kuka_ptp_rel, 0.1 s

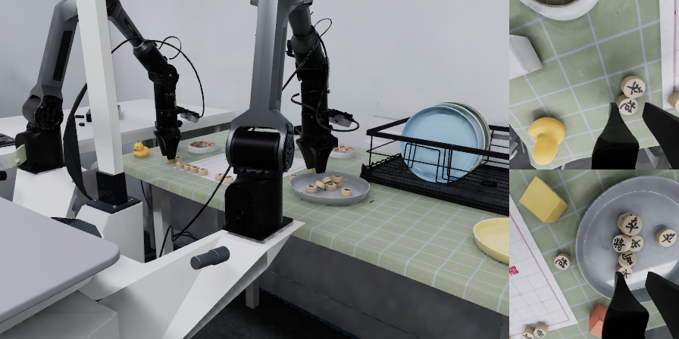R joints 15 109 -62 -5 45 45, 331 -231 65, 6 -3 -100, -47 -88 -1, 33. L joints -11 112 -56 -1 38 9, 314 222 28, 0 0 -100, -42 -91 0, 33. Camera -567 -676 372, 79 54 -30, 57 -82 0

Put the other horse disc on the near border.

R: PTP_REL {A1 -1.77, A2 2.52, A3 -4.19, A4 2.02, A5 4.24, A6 -4.64}
R: GRIP(31.7)
L: GRIP(32.3)
